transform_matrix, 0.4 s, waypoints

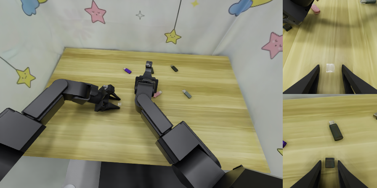R 591 -25 13, 74 -13 -65, -19 -98 -1, 29. L 463 119 16, 0 -77 -64, -100 0 0, 41. Base. Camera 217 23 547, 48 -3 -88, -3 -100 1
right matrix: 0.642 -0.185 0.744 0.591 -0.130 -0.983 -0.133 -0.025 0.756 -0.011 -0.655 0.013; gripper: 0.029
left matrix: 0.005 -1.000 0.000 0.463 -0.644 -0.003 -0.765 0.119 0.765 0.004 -0.644 0.016; gripper: 0.041
base: 0.000 0.000 0.000

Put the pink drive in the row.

right matrix: 0.662 -0.186 0.726 0.587 -0.129 -0.983 -0.134 -0.028 0.738 -0.004 -0.675 0.022; gripper: 0.030
left matrix: 0.017 -1.000 -0.002 0.461 -0.646 -0.010 -0.763 0.110 0.763 0.014 -0.646 0.033; gripper: 0.042
